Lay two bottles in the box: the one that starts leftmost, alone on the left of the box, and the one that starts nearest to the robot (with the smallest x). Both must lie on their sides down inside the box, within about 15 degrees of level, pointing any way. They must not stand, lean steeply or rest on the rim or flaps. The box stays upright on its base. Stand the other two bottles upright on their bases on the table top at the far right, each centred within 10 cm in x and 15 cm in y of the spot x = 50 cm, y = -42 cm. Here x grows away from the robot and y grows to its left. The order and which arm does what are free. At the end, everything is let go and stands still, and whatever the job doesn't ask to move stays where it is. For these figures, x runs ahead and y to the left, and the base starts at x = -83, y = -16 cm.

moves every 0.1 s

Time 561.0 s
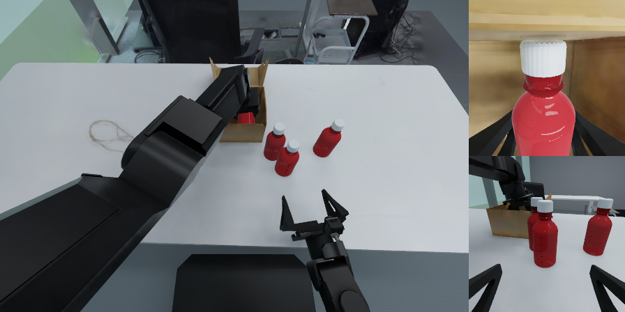C560 R540618296485501599599500515099e568591179 L509632367524597507597476497051e460571297

L507501501e501490507
L499501504
L498503504
L499501502
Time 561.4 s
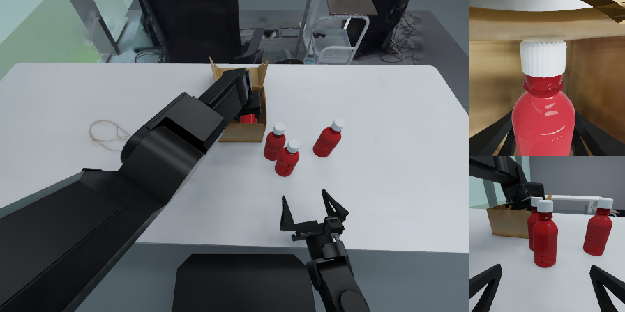C560 R540618296485501599599500515099e568591179 L510634368523597508597477496051e461569299

L501498501
L503495502
L503495502
L503495502
L503495502
L502496503
L502496502
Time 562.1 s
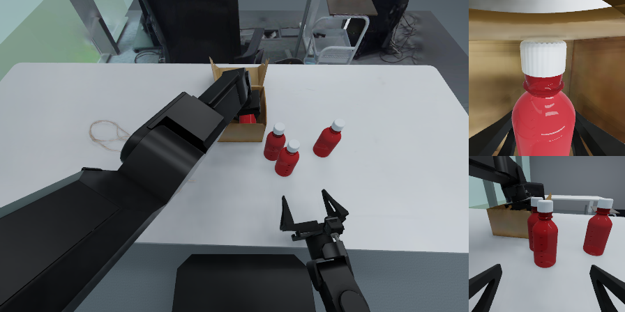C560 R540618296485501599599500515099e568591179 L509634368523597508597477496051e461569299

L502497501
L502499500
L502499500
L502499500
L502499500
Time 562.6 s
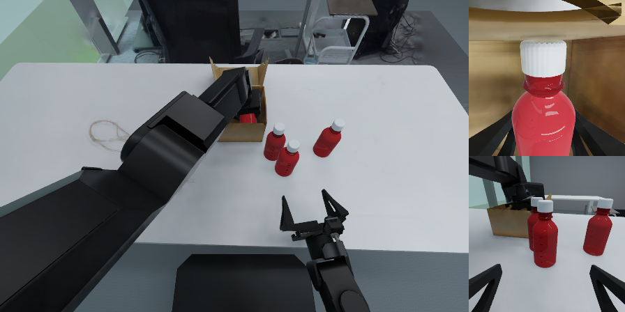C560 R540618296485501599599500515099e568591179 L510633368523597508597477496051e461569299

hold
hold
hold
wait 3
R499501508 L500499500499500500514
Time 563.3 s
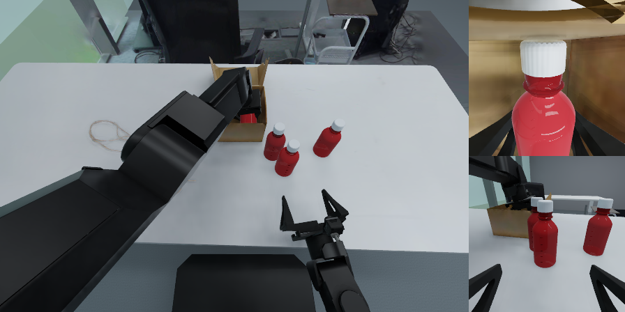C560 R540618296485501599599500515099e568591179 L510633368523597508597477496051e461569299

R497502516 L500499500499500499511
R495504529501500499492 L500499500500500499510
R492506536500500500492
R491508535
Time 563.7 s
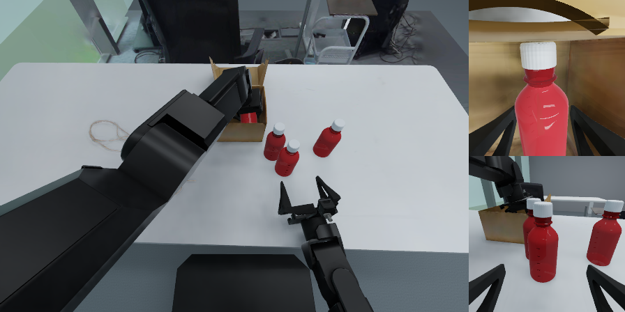C560 R539619308486500599599500514091e567596189 L510633369524597508597476496059e461568299

R491508534500500500494 L499496499
R491509534499500500494 L498491499
R491508530e501509532 L499489501e492497502
R492504527e503507529 L495483500503500501500e485500500
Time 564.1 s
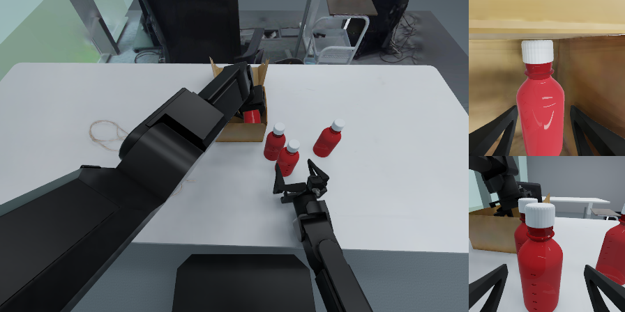C560 R536620321487499599599500513085e565601201 L512629368526596506596474497059e460568299

R490505525 L488474500505501505500
R496504520500499499494 L494464500511501504500
R497503514500499500494 L499464496515501504500
R498505506499499500460 L499466490518502504500
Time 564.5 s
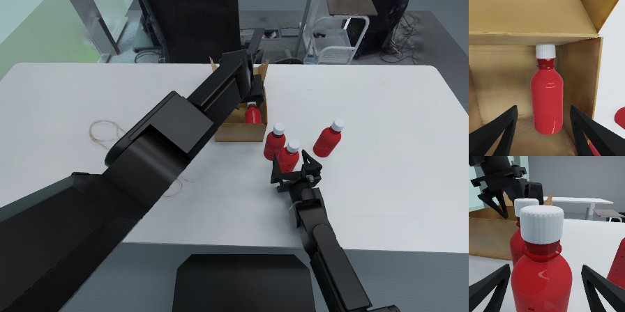C560 R535621327486499599599499514072e565603208 L509616368520596520598481496059e453571297

R498504502499500500460 L495466489520502506500e475509490
R498502501499500500460 L488469484518503506500e468506491
R498502501499499500460e507499504 L481472482517505507500
R498501501499499500460e508499504 L483480482512504504500
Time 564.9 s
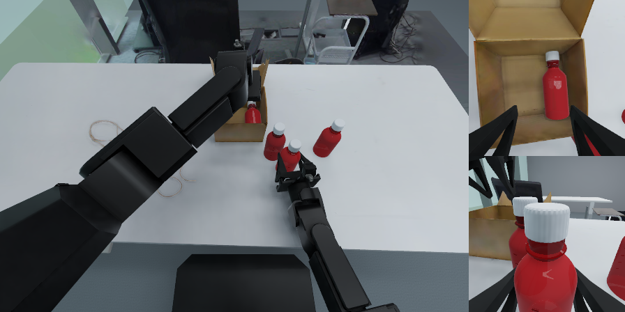C560 R535621328486500599599500514051e565603209 L503605363513590542599490491059e442574293

R497501500500498499460 L481485479510504504500
L477483480511504504500
R501502500 L473482477511504504500e460495490
R501502500 L480488483507502503500e469492496
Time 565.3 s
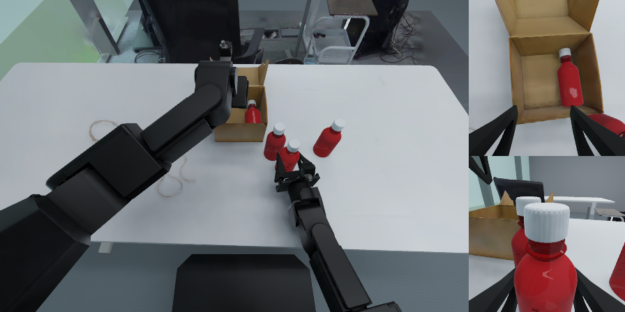C560 R534621328485499599599499515051e566603209 L493599356510585552599496488059e429575289

R501497499499500500490 L482485485507504503500
R502492497498500500490 L480481485508504501500
R502487495498500500490 L472478483510503501500
R502487495 L476488486507501502500
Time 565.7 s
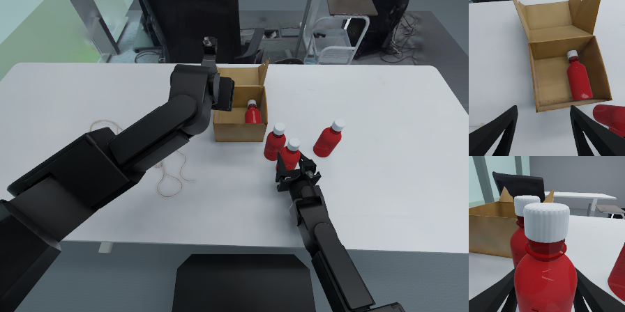C560 R535621328485504599599499515051e568602209 L485592351511579560599499484059e417572285

R502470493495500500490 L472482484508502500500e465490485
R503454493490500499490e510496490 L462470482511503498500e453485477
R503435493492500499490e509497495 L448465478512503499500
R500432497491500499490 L451466476512503498500
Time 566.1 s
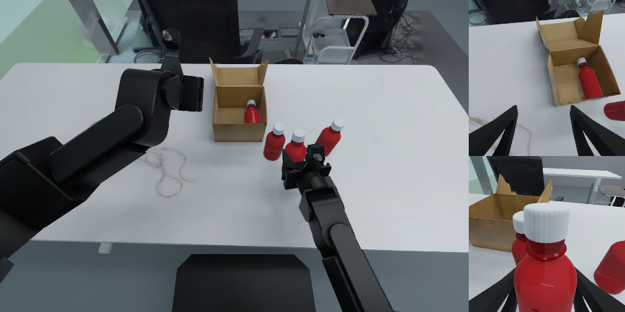C560 R536611325486527595599499515051e570602207 L469582346514568572598499481059e401568277

R498444500497500500490 L465473480509503498500
R498458503504500501490 L475480485506502499500
R499476501 L485486490504501500500
R499483499501500500490 L488490490503501500500
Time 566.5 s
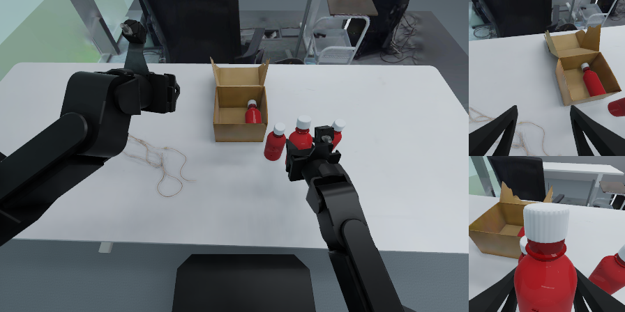C560 R536601325486531594599499515051e570602209 L460574342517562577598499479059e391564268

R499483499501500500490 L488492492503501500500
R499482501 L489495493
R498485501 L492496494501501500500
R499487500 L493495495502501500500
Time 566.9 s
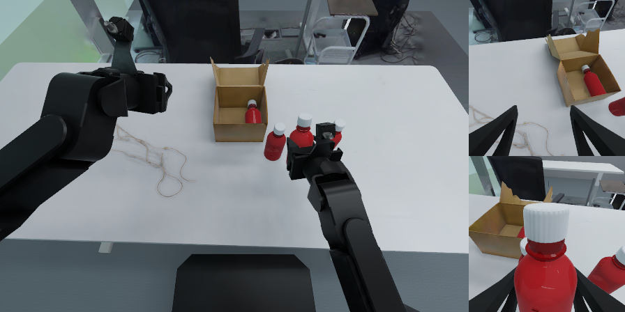C560 R536600325486531594599499515051e570602209 L457572341518560578598499478059e388563265

R498488499 L492496494
R499488500 L493497494501500500500
R499489500 L493496495
R499492500 L495498495
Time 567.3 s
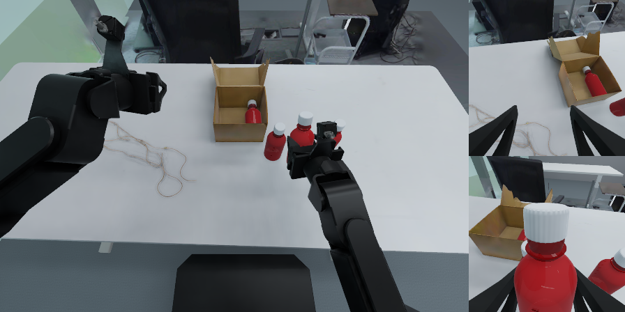C560 R536598325486530594599499515051e570602209 L454570340518558579598499478059e385562262

R499495500 L496498496
R499497500 L499499497
R499498500 L499500497
L498500497
L498500497
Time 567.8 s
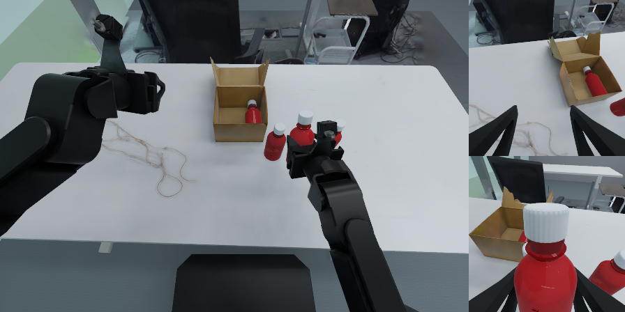C560 R536597325486529595599499515051e570602209 L454570339518558579598499478059e385561262

L499500497
hold
hold
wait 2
R497493503497501500490
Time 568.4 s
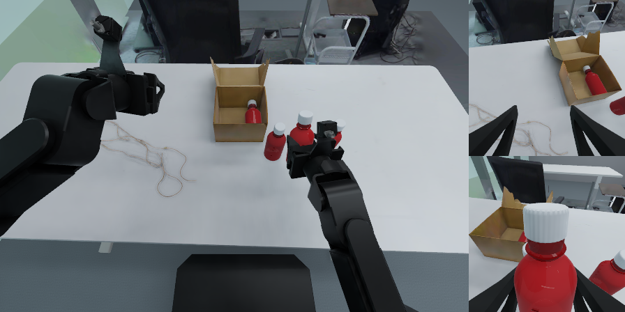C560 R536597325486531594599499515051e569602211 L454570339518558579598499478059e385561262

R494488507494501500490
R486471517492501502490
R483464522488502501490
R474459532490502502490
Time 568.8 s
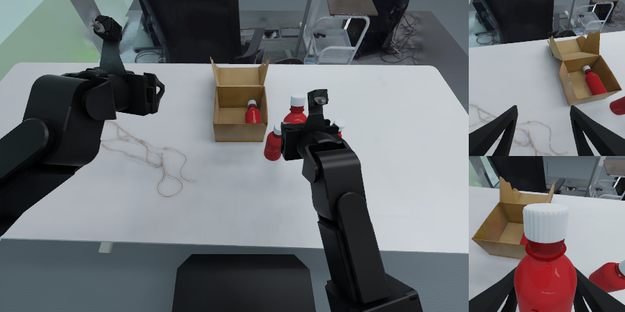C560 R531589331489548587599501512051e561604226 L454570339518558579598499478059e385561261

R470464537489501503490e475495578
R465483541487501502490e480488577
R462498546487500499490
R459514545484500500490
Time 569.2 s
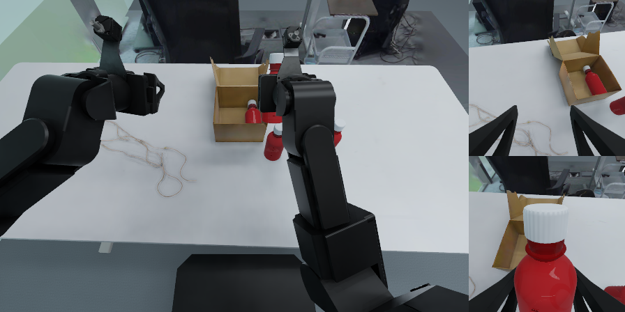C560 R518579348489560579599507509051e551600255 L454570339518558579598499478059e385561261

R459520544483501500490e479475555
R466530542483501499490e490474551
R468539540484499497490
R484535522488501498490e498485524 Le499499499
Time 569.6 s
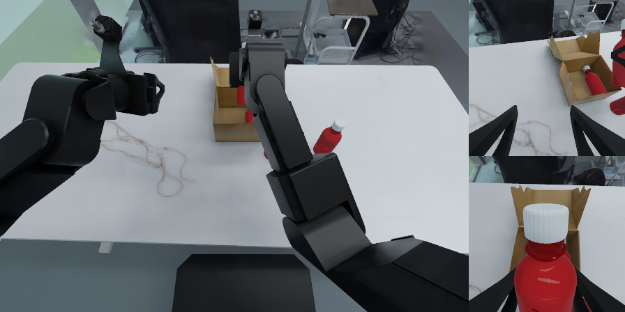C560 R504586363489573567599509506051e544590274 L454570339518558579598499478059e385561261

R483537515487501500490e500485521
R496524511493501497490e508489516 Le499499499
R493530518491501497490
R492529515491500499490
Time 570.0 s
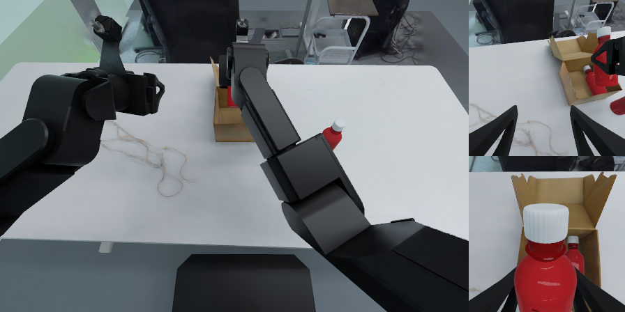C560 R499594369490579560599509505051e543586280 L454570339518558579598499478059e385561261

R493530512490501498490e501484520
R497518506494501500490e505490513
R504510503498500496490
R508510501498501498490
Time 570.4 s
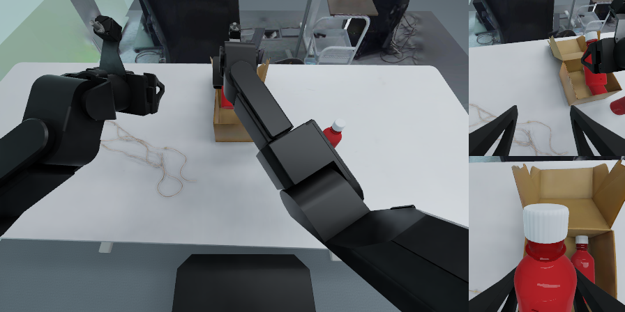C560 R495597371489582556599511504051e543582285 L454570339518558579598499478059e385561261

R507510500
R507510500
R507509500
R505507500
R502504499
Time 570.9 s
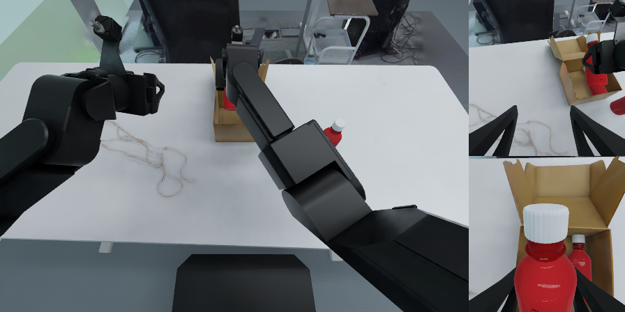C560 R497599372491583555600509503051e544582285 L454570339518558579598499478059e385561261

R501502499
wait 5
R499502500498500501490
R497504500496500502490
R495511499491499504490
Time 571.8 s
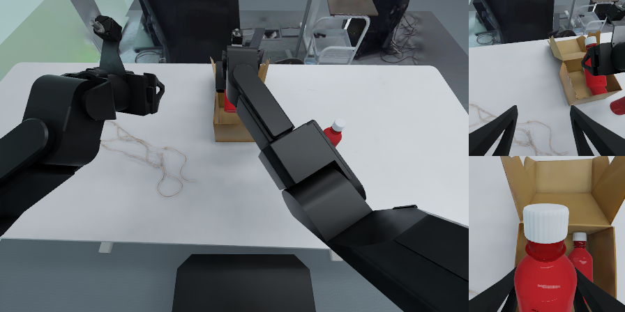C560 R497602371489585552599510504051e544581286 L454570339518558579598499478060e385561261

R492512499488498505490e506485516
R494512501485499506490e507481521
R499513503485497502490
R498518499483499504490
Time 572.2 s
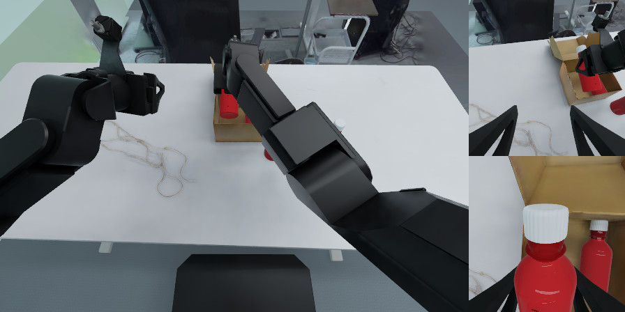C560 R494608370481593532598519505051e545576292 L454570339518558579598499478060e385561261

R499519497483501504490
R497516496486500503490e502484514
R495513496489500503490e503483514
R502513499495499498490
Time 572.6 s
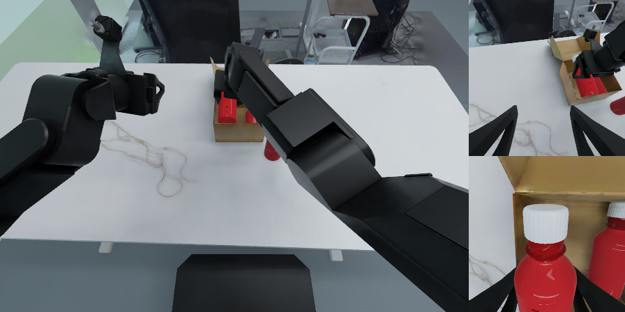C560 R492614367475596514597525502051e545571296 L454570339518558579598499478060e385561261

R505517499495501499490
R503519499496501499490
R499518501497501500490
R498517502e498489508
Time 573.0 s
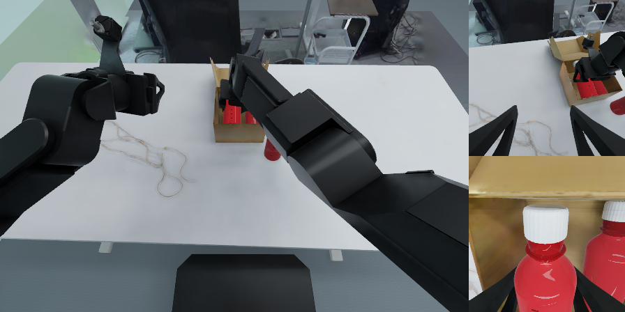C560 R494624368476597510597524499051e545570297 L454570339518558579598499478060e385561261

R495514501e497488508
R501511503
R499510502
R498508501
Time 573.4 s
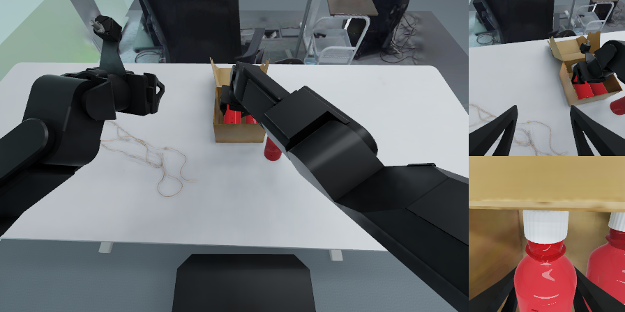C560 R495630369478597510597522499051e545567299 L454570339518558579598499478060e385561261

R495505500
R492502500
R493501500
R493501501e496490506
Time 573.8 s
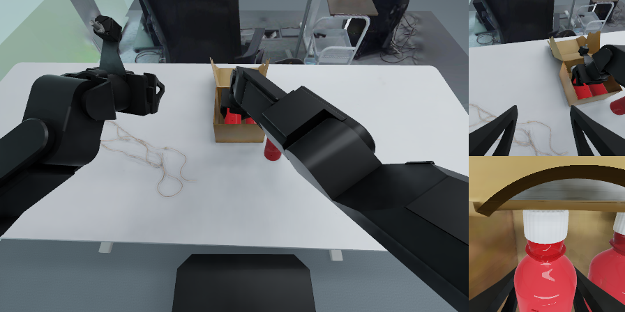C560 R494633368477597509597524498051e544566300 L454570339518558579598499478060e385561261

R494502501e495489507
R501500503
R499499501
R497497501
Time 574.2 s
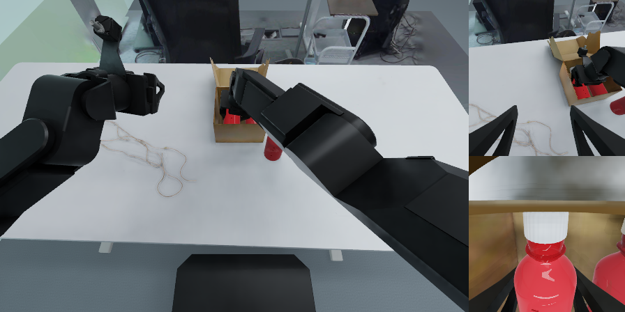C560 R495634368477597509597523498051e543564301 L454570339518558579598499478060e385561261

R496496501
R496496501
R496496501
R497496501
R497497501
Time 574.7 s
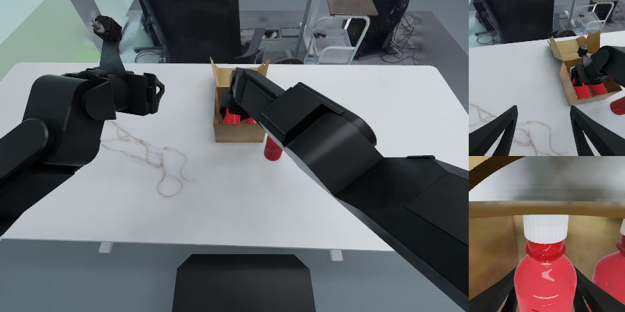C560 R495634369477597509597523498051e543564301 L454570339518558579598499478060e385561261

R497497500
R498498500
R498499500
R498499499
hold
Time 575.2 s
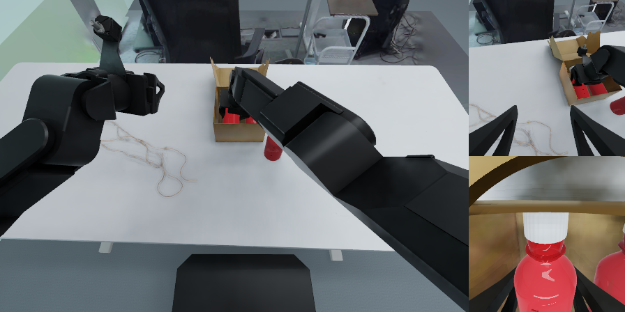C560 R494633369477597509597523499051e543564301 L454570339518558579598499478060e385561261

hold
hold
R501500500499500500514
R500500500499500500511
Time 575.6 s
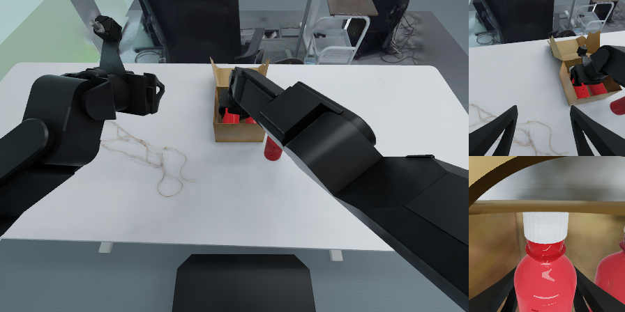C560 R494633369477597509597523499051e543564301 L454570339518558579598499478060e385561261

R500499500500500500510
hold
hold
hold
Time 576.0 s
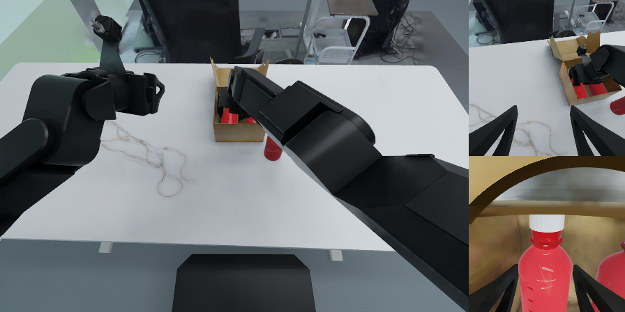C560 R493633369477597509597524499060e543563301 L454570339518558579598499478060e385561261

R502495500
R502490500
R501479500
R505473499504500499500
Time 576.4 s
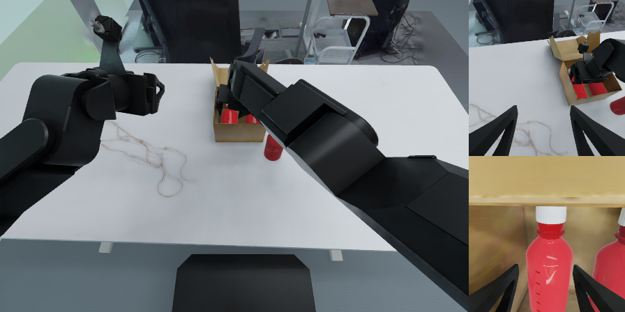C560 R494627368477597508597523497060e545565301 L454570339518558579598499478060e385561261

R504467499510499498500
R500463496513498497500
R497462492517497497500
R498462491520497497500e525508494
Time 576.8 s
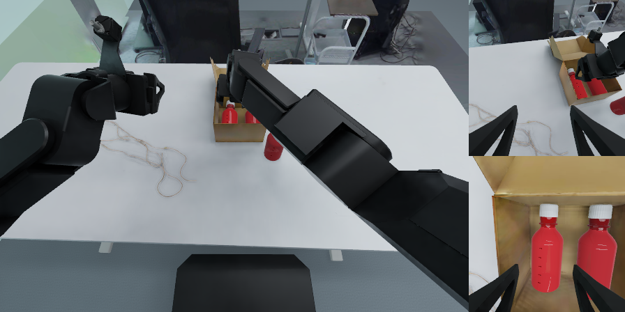C560 R496614367484595526599517500060e553570297 L454570339518558579598499478060e385561261

R506466482519494498500e536508492
R515466478519490497500
R524471470517490499500
R528475463515488500500
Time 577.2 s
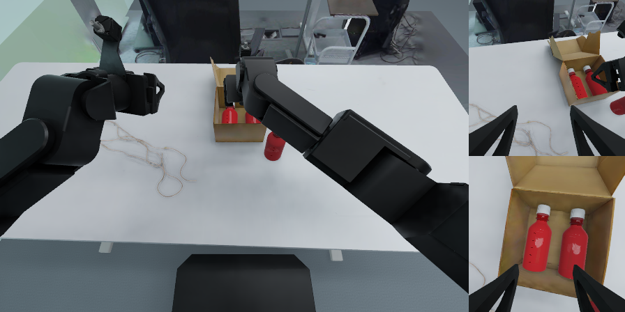C560 R504603359484587546598511514060e570574291 L454570339518558579598499478060e385561261

R533481459515488500506
R536484457515488500506
R536490454513488501509
R538491454513489501507
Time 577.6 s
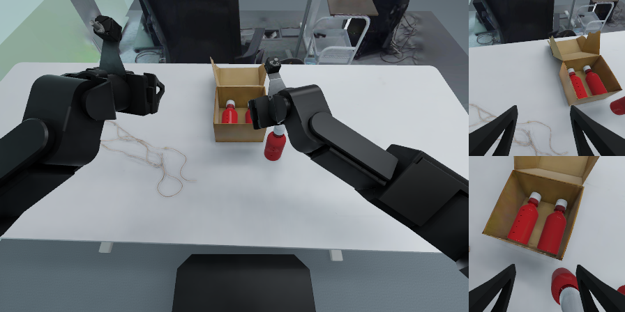C560 R519599343476577559595505531069e593578277 L454570339518558579598499478060e385561261

R536493457511491500508
R534492461510492500506
R524491473507494501505
R518493481504496501500
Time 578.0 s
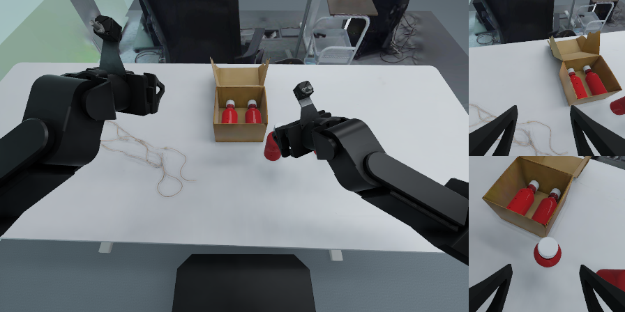C560 R530599330471571565591500541075e609576263 L454570339518558579598499478060e385561261

R508493492503498501500
R503495496
R502496499
R502496500
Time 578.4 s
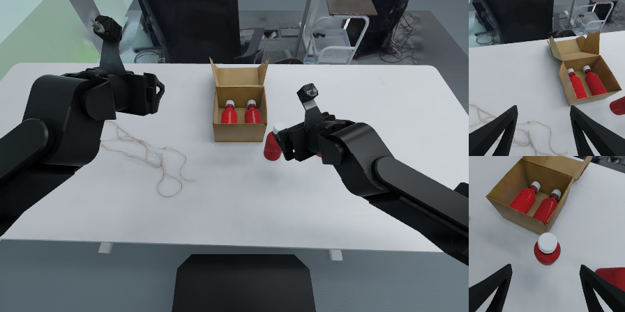C560 R531598328469569565590500543076e612575261 L454570339518558579598499478060e385561261

R502496500
R502498500
hold
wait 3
R498504505
